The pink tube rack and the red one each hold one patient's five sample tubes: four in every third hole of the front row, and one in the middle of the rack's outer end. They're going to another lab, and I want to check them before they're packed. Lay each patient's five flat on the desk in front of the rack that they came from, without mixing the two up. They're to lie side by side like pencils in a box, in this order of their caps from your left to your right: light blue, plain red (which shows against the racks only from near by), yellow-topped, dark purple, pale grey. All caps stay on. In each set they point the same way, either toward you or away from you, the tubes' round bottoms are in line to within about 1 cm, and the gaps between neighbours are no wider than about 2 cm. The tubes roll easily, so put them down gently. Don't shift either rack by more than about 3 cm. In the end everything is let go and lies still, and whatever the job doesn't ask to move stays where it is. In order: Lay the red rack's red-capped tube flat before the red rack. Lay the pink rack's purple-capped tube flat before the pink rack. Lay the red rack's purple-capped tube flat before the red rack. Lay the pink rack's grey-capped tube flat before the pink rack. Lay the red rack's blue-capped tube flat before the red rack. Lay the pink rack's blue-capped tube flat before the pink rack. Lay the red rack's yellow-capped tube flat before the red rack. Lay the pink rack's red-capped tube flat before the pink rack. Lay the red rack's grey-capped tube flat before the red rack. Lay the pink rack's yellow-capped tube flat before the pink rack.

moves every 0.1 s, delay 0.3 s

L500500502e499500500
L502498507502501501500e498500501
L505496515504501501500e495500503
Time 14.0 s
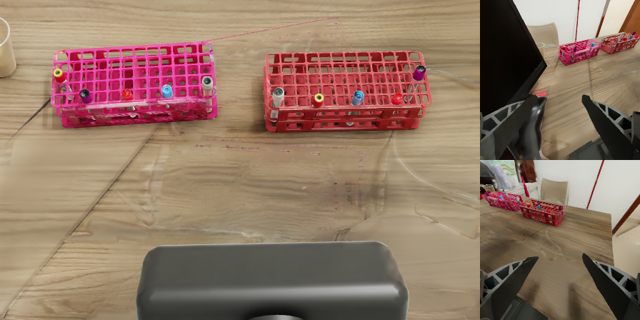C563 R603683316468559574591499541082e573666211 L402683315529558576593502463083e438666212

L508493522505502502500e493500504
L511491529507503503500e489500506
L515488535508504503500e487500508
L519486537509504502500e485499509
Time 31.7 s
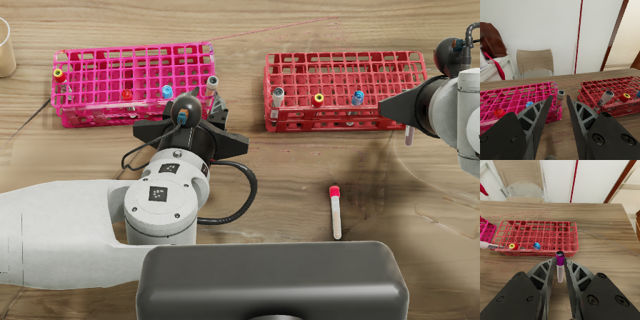C563 R561687359499586550600500503014e620618274 L492688370515536592599500484030e409639292

R487525475479501500500e484512523
R491515483485501500490
R497506493493501499490
R500502500499500500504
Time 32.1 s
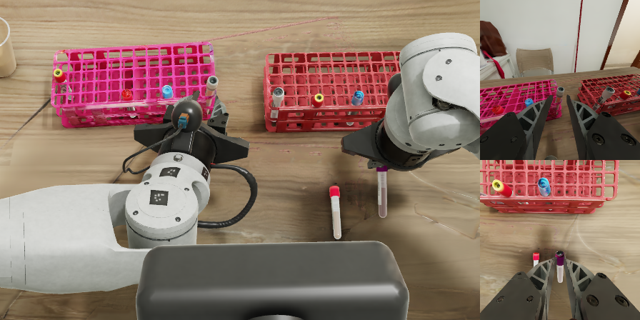C563 R553702344500599512600500501014e614623285 L492688370515536592599500484030e409640291

hold
R501501499500500500490
hold
R501501499500500499504
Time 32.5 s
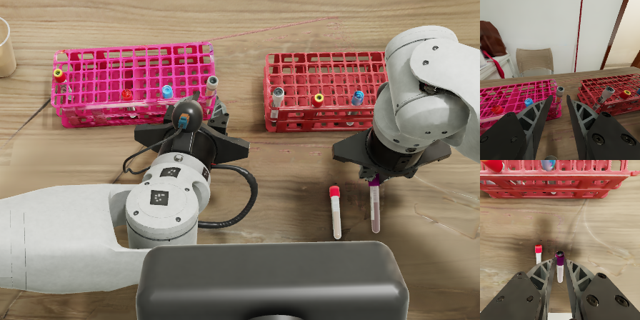C563 R552704342500600506600500501014e611624288 L492688370515536592599500484030e409640291

L503503508
L506506516
L506505518
R500500500500500500490 L505504517
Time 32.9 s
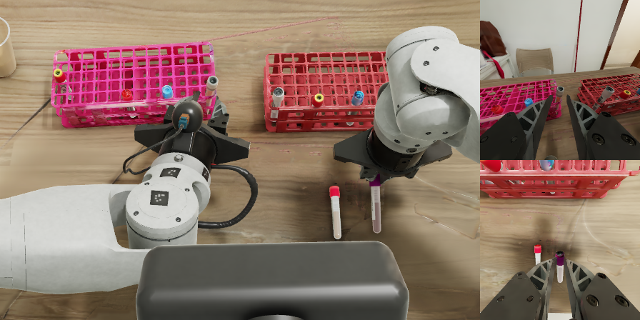C563 R553704342500600506600499501014e611624288 L492689371516536592599500483030e410641292

R500500500500500500504 L503502512
L501501507
L501500503501500500479
L500499502500500500479
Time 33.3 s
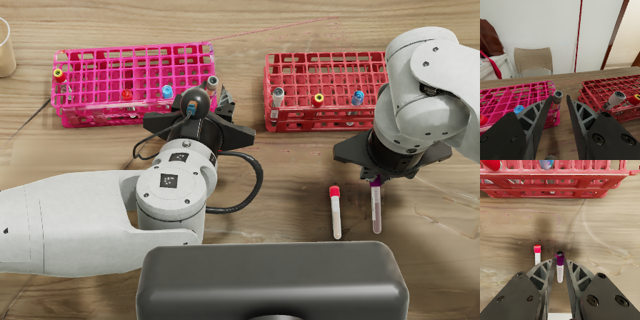C563 R553704342501600506600499501014e611624288 L494691377515536592599500484030e413642294

L500500501500500500489
L500499500500500500494
L500492499500500500494
L500486497500500500494
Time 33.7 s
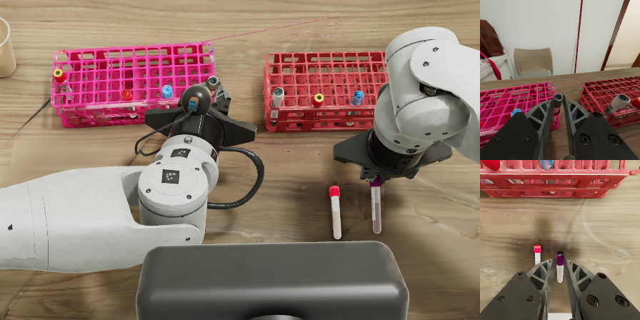C563 R553704342501600506600499501014e611624288 L494691378515536592599500484016e413641294

L500472496
L499464495
L500458495
R500500500500500500490 L499458494e492493497
